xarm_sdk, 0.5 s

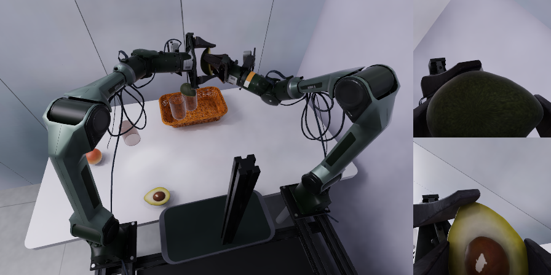R 398 -76 335, 70 71 9, 44 -32 -84, 62. L 396 -81 341, 21 -95 -23, 65 -5 76, 86. Camera -202 70 727, 60 -13 -79, -22 -98 0
right.set_servo_cartesian([397.8, -75.7, 334.9, -83.7, -32.3, -47.9])
right.set_gripper_position(531)
left.set_servo_cartesian([396.2, -81.1, 340.7, 107.1, 37.3, 22.8])
left.set_gripper_position(730)

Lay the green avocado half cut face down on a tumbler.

right.set_servo_cartesian([397.6, -74.8, 334.1, -83.7, -32.2, -47.9])
right.set_gripper_position(760)
left.set_servo_cartesian([399.4, -80.4, 339.9, 107.4, 37.0, 23.7])
left.set_gripper_position(682)
